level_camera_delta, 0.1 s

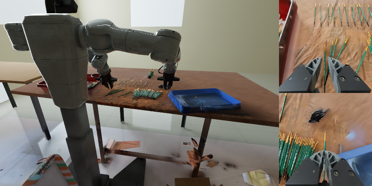R 201 374 916, 6 95 32, 99 0 -17, 4. L -223 381 955, 9 89 44, 98 0 -19, 15. Camera 416, 0 40 91, 100 0 0

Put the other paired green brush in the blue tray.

R520468488501498497496 L500500500500500500499
